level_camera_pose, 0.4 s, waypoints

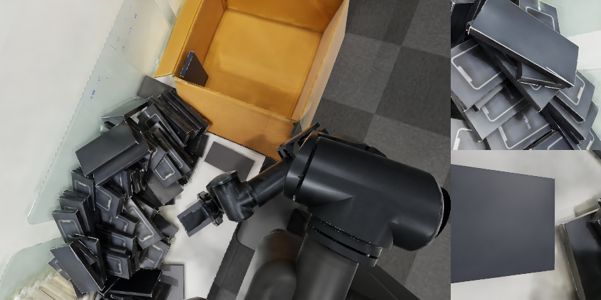R -220 802 -148, -44 85 -30, -57 0 82, 95. L -433 568 -390, -62 59 51, 64 1 77, 107. Camera 851, -18 98 11, 98 18 0
R445700213456585470443500582095 L392642153438559551564501577107

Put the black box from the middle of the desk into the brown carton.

R455676247454585473449499586053
